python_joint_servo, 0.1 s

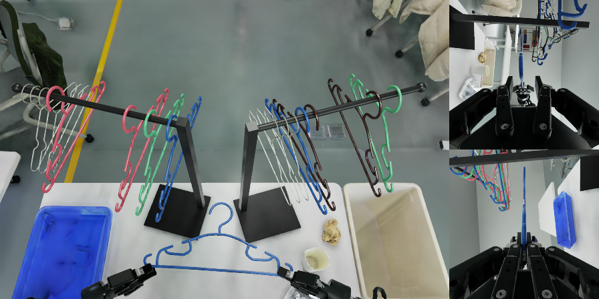R joints -4 -52 58 97 125 -41 -35, 281 -160 339, 40 92 -3, -9 0 -100, 6. L joints 6 54 -55 -99 -128 35 39, 280 182 343, 49 -87 -2, 6 1 100, 39. Camera 159 -25 1223, 48 2 -88, 2 -100 -1
right.servo_j([-0.068, -0.903, 1.016, 1.685, 2.190, -0.707, -0.607])
right.gripper.move(0.006)
left.servo_j([0.098, 0.950, -0.960, -1.735, -2.237, 0.612, 0.685])
left.gripper.move(0.039)

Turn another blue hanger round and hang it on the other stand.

right.servo_j([-0.135, -0.960, 1.055, 1.733, 2.166, -0.627, -0.624])
right.gripper.move(0.000)
left.servo_j([0.316, 1.035, -0.981, -1.868, -2.217, 0.446, 0.749])
left.gripper.move(0.040)
